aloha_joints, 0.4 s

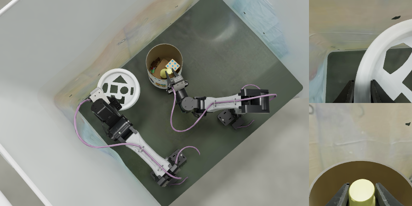R joints 51 87 37 50 65 -2, 343 -52 260, 97 -26 0, -26 -97 4, 25. L joints 5 93 103 -59 4 5, 423 258 333, 67 -1 -74, -2 -100 0, 16. Camera 182 172 1480, 8 -7 -99, -64 -77 0
[0.094, 1.617, 1.798, -1.024, 0.078, 0.083, 0.18, 0.882, 1.524, 0.652, 0.867, 1.143, -0.037, 0.28]

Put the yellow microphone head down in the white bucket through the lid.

[0.094, 1.617, 1.798, -1.024, 0.078, 0.083, 0.00, 0.913, 1.597, 0.587, 1.171, 1.179, -0.181, 0.12]
